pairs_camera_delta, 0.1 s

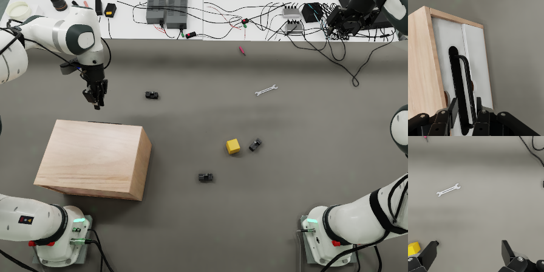R 484 -360 858, -4 42 91, 100 -2 6, 89. L -422 -125 972, -10 81 58, 19 -56 81, 30. Camera 1074, 1 -39 -92

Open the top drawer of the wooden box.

L: position x=+5 y=+17 z=+11 rotation rx=-0.5 ry=-3.4 rz=-5.2 grip=+1
